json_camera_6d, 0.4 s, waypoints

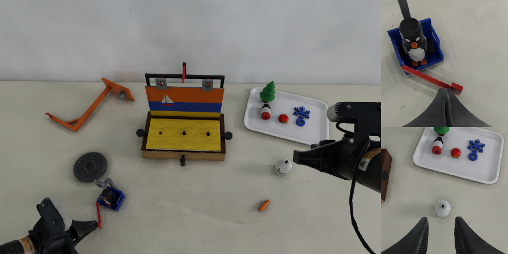R 255 44 451, 2 -8 100, 100 2 -2, 25. L -235 235 558, 51 1 86, 69 58 -42, 0. Camera 628, 0 -58 -81
{"right": {"position": [0.255, 0.044, 0.451], "rotation": [0.022, -0.997, -0.080, 1.000, 0.024, -0.020], "gripper": 0.025}, "left": {"position": [-0.235, 0.235, 0.558], "rotation": [0.507, -0.812, -0.291, 0.694, 0.584, -0.421], "gripper": 0.000}}

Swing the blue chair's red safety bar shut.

{"right": {"position": [0.255, 0.045, 0.452], "rotation": [0.022, -0.997, -0.079, 1.000, 0.023, -0.019], "gripper": 0.025}, "left": {"position": [-0.206, 0.224, 0.563], "rotation": [0.504, -0.806, -0.309, 0.688, 0.592, -0.420], "gripper": 0.000}}
